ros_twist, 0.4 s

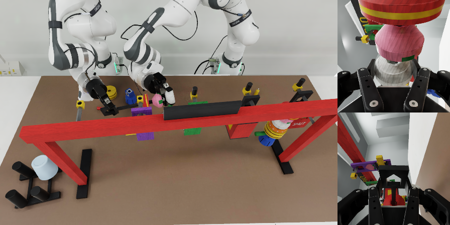R 557 -232 224, 80 60 4, -4 12 -99, 46. L 527 -7 259, 80 50 33, 28 17 -94, 61. Camera 1047 -42 876, -58 3 -81, 3 100 2

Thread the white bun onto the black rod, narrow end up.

right_twist: {linear: {x: 0.000, y: 0.000, z: 0.000}, angular: {x: 0.00, y: 0.00, z: 0.00}}
right_gripper: {position: 0.007}
left_twist: {linear: {x: 0.002, y: 0.001, z: 0.002}, angular: {x: 0.00, y: 0.00, z: 0.00}}
left_gripper: {position: 0.020}
